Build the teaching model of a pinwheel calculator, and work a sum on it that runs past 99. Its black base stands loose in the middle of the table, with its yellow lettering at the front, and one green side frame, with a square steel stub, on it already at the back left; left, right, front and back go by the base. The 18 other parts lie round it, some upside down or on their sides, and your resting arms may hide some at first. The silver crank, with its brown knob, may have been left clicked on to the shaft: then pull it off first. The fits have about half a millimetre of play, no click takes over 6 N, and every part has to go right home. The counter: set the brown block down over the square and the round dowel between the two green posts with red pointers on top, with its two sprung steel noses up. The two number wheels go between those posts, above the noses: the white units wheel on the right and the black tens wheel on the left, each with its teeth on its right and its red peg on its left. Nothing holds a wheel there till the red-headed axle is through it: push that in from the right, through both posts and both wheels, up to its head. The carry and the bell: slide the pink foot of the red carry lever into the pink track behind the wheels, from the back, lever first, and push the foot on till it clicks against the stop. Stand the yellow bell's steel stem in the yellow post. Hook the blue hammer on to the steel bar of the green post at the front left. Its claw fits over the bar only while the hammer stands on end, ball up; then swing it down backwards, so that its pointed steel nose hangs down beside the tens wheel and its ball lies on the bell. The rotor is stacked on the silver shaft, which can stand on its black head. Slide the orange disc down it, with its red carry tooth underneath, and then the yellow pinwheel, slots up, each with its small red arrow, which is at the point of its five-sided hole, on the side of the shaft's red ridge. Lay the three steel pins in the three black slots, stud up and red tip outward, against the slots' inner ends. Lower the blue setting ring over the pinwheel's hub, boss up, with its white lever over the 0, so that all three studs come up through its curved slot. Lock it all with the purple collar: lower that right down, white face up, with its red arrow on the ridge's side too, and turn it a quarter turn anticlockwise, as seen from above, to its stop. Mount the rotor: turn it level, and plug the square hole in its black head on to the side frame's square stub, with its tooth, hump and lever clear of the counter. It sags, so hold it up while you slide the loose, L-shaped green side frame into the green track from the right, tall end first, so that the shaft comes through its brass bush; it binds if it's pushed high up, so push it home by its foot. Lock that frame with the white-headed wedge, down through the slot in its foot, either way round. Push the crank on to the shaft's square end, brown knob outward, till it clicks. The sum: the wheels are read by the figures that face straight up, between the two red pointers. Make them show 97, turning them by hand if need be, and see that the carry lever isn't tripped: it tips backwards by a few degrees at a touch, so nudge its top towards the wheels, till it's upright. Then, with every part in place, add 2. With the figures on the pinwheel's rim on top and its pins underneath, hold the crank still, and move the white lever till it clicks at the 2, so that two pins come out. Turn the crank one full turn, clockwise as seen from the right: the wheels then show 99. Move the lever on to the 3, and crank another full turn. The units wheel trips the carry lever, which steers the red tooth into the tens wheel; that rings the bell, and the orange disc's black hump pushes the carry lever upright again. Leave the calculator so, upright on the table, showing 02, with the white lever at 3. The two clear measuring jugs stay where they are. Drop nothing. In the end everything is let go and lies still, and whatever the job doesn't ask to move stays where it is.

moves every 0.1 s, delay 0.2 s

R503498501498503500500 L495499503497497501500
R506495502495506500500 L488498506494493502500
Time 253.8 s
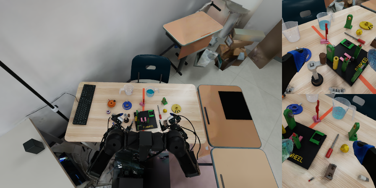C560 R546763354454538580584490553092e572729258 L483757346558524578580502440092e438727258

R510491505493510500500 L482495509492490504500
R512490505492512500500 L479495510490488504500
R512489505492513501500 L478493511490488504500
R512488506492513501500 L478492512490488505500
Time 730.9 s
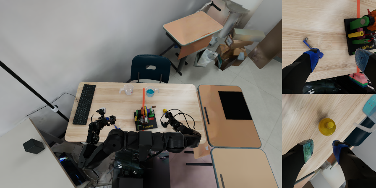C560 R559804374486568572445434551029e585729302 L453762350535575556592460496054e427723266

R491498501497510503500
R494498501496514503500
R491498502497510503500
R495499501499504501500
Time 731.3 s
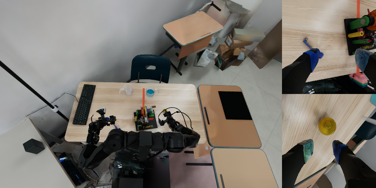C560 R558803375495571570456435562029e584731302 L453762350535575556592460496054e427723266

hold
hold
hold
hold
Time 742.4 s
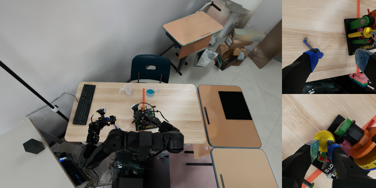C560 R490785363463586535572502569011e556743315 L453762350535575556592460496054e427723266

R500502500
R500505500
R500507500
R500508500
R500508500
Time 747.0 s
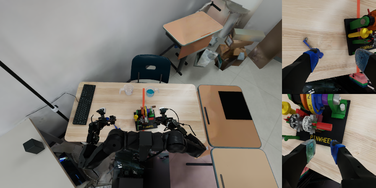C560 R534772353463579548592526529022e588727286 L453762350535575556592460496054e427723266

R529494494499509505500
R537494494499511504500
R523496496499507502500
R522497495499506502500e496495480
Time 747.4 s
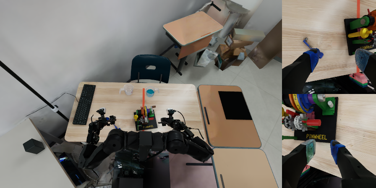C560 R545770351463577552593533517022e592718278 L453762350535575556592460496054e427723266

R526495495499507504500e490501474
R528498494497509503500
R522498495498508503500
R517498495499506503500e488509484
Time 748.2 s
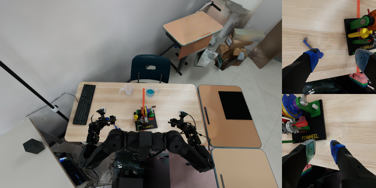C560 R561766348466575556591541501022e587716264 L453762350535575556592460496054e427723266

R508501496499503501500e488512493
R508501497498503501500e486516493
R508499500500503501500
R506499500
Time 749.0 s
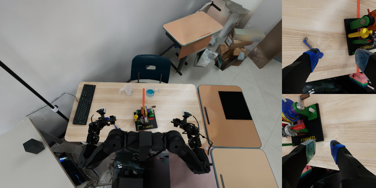C560 R565765347467574558590543496022e583720262 L453762350535575556592460496054e427723266

R500501499
R500501499
hold
L502505500498503502475
L503509499495506505475
L504514498492509508486
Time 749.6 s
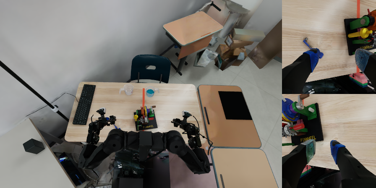C560 R565765347467575558590543496022e583720262 L453762350535575556592461495049e427723267

L505517498491512509500e491503521
L505519498490513509500e492504523
L506517500491512509500
L505516500491513510500
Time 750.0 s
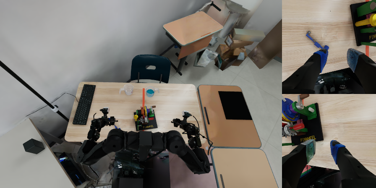C560 R565765347467575558590543496022e583720261 L454768348533583544594469488030e424722272

L505517499491513510500
L504517500491512510500
L504517500491512510500
L504516501491512510500
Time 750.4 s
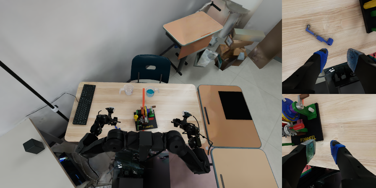C560 R565765347467575558590543496022e583720261 L458777346527593525594479473030e420723284

L506516501491512509500
L507517501492513508500
L507517501492513509500
L507517500491512509500e509507528
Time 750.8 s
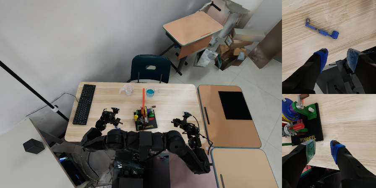C560 R565765347467575558590543496022e583720261 L459785344516598508590489458030e422727294

L507516500491512509500e508504529
L504516500490512510500
L505517500490512510500
L504510501495507505500
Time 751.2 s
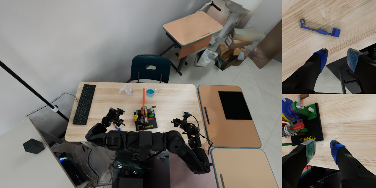C560 R565765347467575558590543496022e583720261 L461791342504600495584493446030e426731302

L503509500496507505500e504496517
L501510499494508507500e505495520
L501510500494508507500
L501505502497504503500
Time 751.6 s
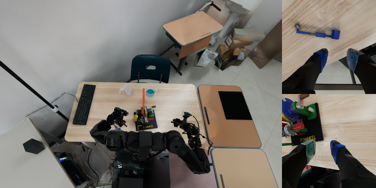C560 R565765347467575558590543496022e583720261 L462797341493599485576496435030e431733309

L500505500497503503500
L500506500497504504500e504495514
L502507500496505504500e505493517
L500506501497506505500
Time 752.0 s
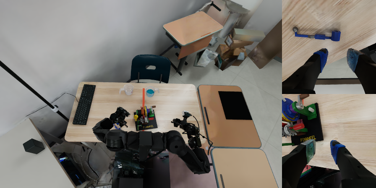C560 R565765347467575558590543496022e583720261 L462800340485597479571496430030e434734315

L501506501497505504500
L501504500498503502500
hold
L498500501e500496505
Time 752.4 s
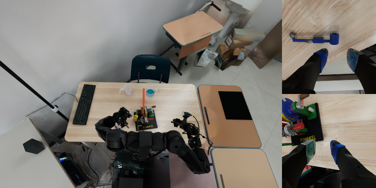C560 R565765347467575558590543496022e583720261 L463803340479595476566495425030e437733319

L498500501e499496504
L499500501
hold
hold
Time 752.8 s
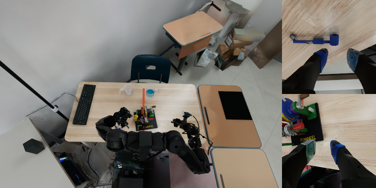C560 R565765347467575558590543496022e583720261 L464803340478595476565496424030e437732320

hold
L498503500
L498505500
L498507499
L499508498
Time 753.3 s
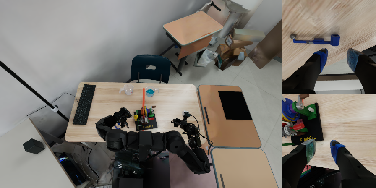C560 R565765347467575558590543496022e583720261 L463804340478595476566496425030e437732320

L498508497
L499507496499500500500
L499507496
L500508497
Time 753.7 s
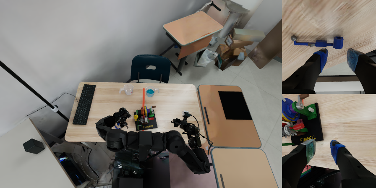C560 R565765347467575558590543496022e583720261 L462806340478595476567497426030e437733320

L500508497
L500508496
L500508496
L500507496
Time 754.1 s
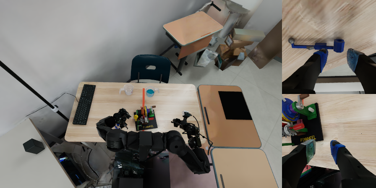C560 R565765347467575558590543496022e583720261 L461809340478595476567497426030e438733320

L500507497
L500508497
L500508496
L499507495
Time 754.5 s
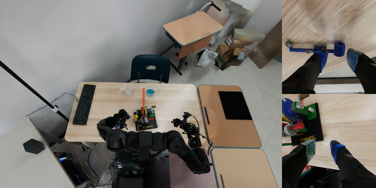C560 R565765347467575558590543496022e583720261 L460811339478595476567497426030e439734320

L500504497
L501502498
L502501499
L502501499
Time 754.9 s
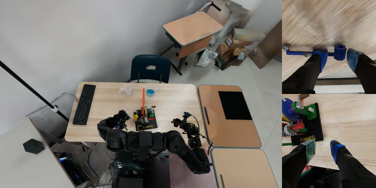C560 R565765347467575558590543496022e583720261 L460813338478595476567497426030e439735319

L502501499
hold
hold
hold
hold
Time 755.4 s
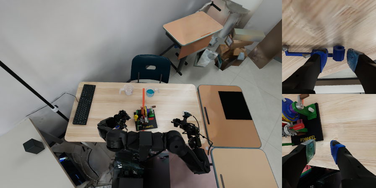C560 R565765347467575558590543496022e583720261 L460813338478595476567496426030e439735319

L500500500500500501471
L500500500500500501471
L500500500500500500484
L500500500500500500484
L500500500500500500484
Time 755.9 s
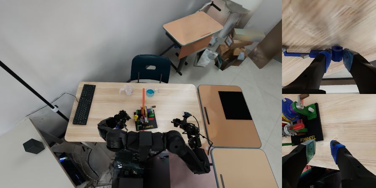C560 R565765347467575558590543496022e583720261 L460814338478594476566496425018e439735319

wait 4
L500489499501500498490
L500478499503499497490
L501482500509499492490
L504491501513499487490
L503497496513499486490
L503499496514499486490
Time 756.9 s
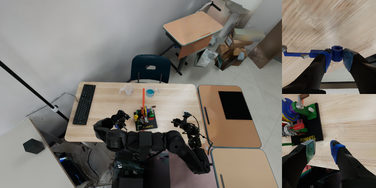C560 R565765347467575558590543496022e583720261 L461808338483597482566497425018e434732317

L502499497514499487490
L501499497513499487490
L501499497513500487490
L501500496514500487490
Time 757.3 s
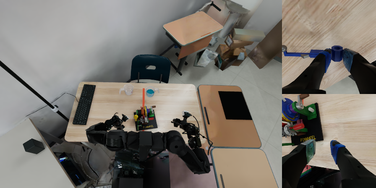C560 R565765347467575558590543496022e583720261 L463808338507600504568498426018e424727307

L502500496513499487490
L501500495513499487490
L500500497514499487490
L498501496513499488490
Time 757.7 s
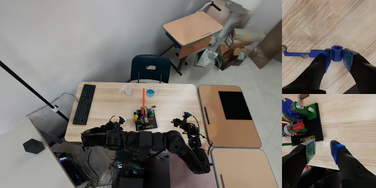C560 R565765347467575558590543496022e583720261 L465807337528593524568499427018e420722300

L498501496512499489490
L499501496512498488490
L499502496513498488490e504509487
L499503495513499488490e507513487
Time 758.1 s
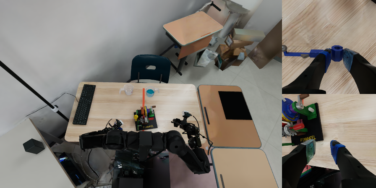C560 R565765347467575558590543496022e583720261 L466806337545579542569500428018e419721295

L501502496513499487490
L499502497513498488490
L499502498513498487490
L500502498513499487490
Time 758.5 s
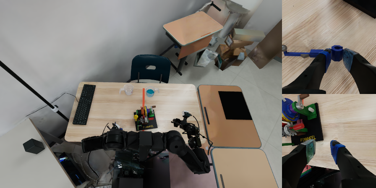C560 R565765347467575558590543496022e583720261 L466806336556562556570501429018e421725292

L499503498513498488490
L500503499513498488490
L499503500507499494490
L498503502
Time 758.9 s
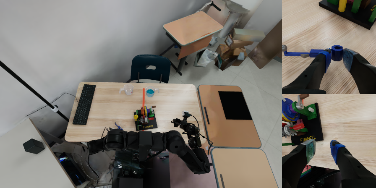C560 R565765347467575558590543496022e583720261 L467805335565533568572500431018e428734290

L499499503
L499499502
L499499502
L499499502
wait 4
L500503500
L500506500
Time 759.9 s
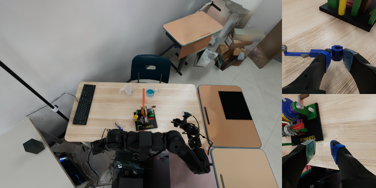C560 R565765347467575558590543496022e583720261 L467806335566529570573500431018e433739291

L500508500
L502508499
L501508500
L501506500
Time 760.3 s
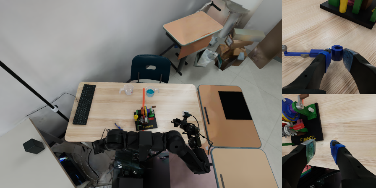C560 R565765347467575558590543496022e583720261 L466808335566529570573501431018e435740292

L501503500
hold
hold
hold
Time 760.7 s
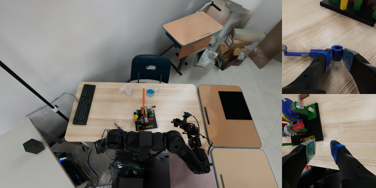C560 R565765347467575558590543496022e583720261 L466809335566529570573501431018e438742294

hold
L501501499500500500514
L501501499500500500511
L500501500500500500508
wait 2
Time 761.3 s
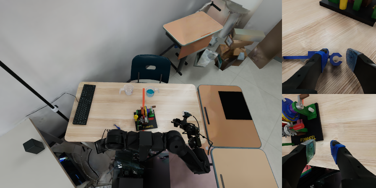C560 R565765347467575558590543496022e583720261 L467810335566529570573501431027e439743294

hold
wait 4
L496490495498500500500
L491481491496499499500
L490482492490495498500
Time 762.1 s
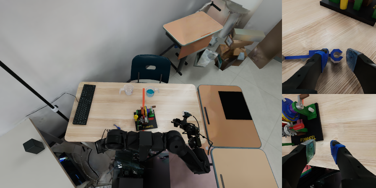C560 R565765347467575558590543496022e583720261 L467809335566529569572501431027e437742293

L494491495485493497500
L501493498491496496500
L502496499498499498500
hold
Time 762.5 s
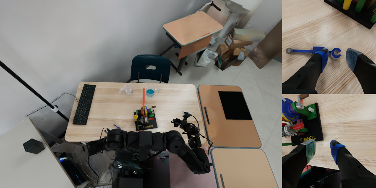C560 R565765347467575558590543496022e583720261 L464804334563537568576490436027e427733289

hold
hold
hold
hold
L497500500492496499509
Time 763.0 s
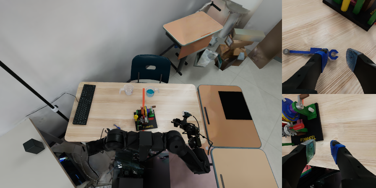C560 R565765347467575558590543496022e583720261 L465803333563537568576488436027e426732288

L497500500485493498509
L499498500484493497505
L501498500484493496500
L501498500484493496500
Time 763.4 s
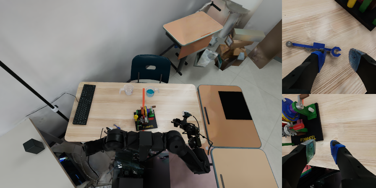C560 R565765347467575558590543496022e583720261 L463804334558546567581479445035e424729288

L500497500484493496500
L500497501484493496500
L500498501484493496500
L500497502484493496500
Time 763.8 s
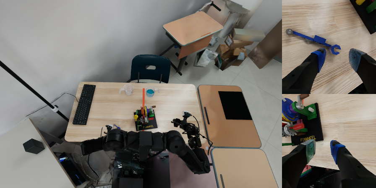C560 R565765347467575558590543496022e583720261 L462803335553560560585463462036e420724288

L500497502484493496500
L499496504485493497500
L499497504485494497500
L499497505485493497500e501501496
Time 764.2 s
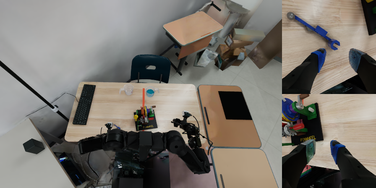C560 R565765347467575558590543496022e583720261 L462802335551570550585452480036e418721289

L498498506485493497500e508512481
L499498504485491497500
L498498502485490497500
L499498503484491496500
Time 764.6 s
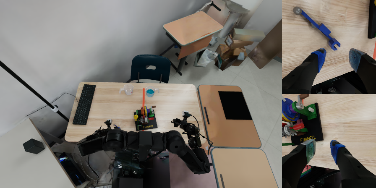C560 R565765347467575558590543496022e583720261 L461802338549580535585447503036e420722287

L499498505485490496500
L498498505485490496500
L497498506485491497500
L497498507485491497500
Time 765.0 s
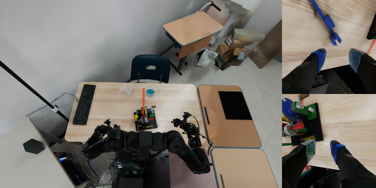C560 R565765347467575558590543496022e583720261 L461802338549584521581447523036e424728282

L498498506484491497500
L498498506484491497500
L499499506485491496500e512514516
L499499505484491496500e514514517
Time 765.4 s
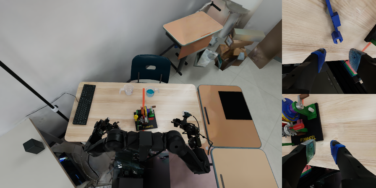C560 R565765347467575558590543496022e583720261 L459802340551586505575453547036e428734287

L499499506484491496500
L498498507485491497500
L498499505484492498500
L499501502490496499500e508505514
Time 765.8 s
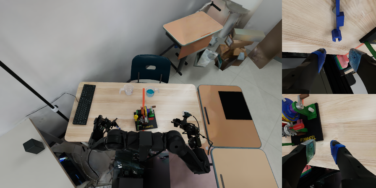C560 R565765347467575558590543496022e583720261 L458802342556582491565463566036e432738294

L499501503497499500500e506504506
L502500503
hold
hold
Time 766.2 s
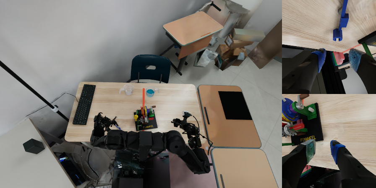C560 R565765347467575558590543496022e583720261 L457802343558580484562470573036e434739299

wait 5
L501502499
L503505499499500501500
L505506499499499502500
L505506500
L505506499499500501500
